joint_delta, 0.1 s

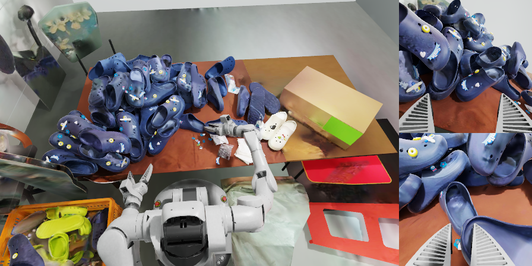R joints -43 -33 -16 -77 26 -43 44, 692 -154 94, 54 64 -54, 62 -74 -25, 37. L joints 142 -18 -9 -167 -18 30 -12, 354 254 206, 93 -1 -36, 12 -93 34, 119. Camera -146 -40 1298, 55 -4 -84, -7 -100 -1

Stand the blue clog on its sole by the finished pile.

R497503496510497510502501 L500500500500500500500499
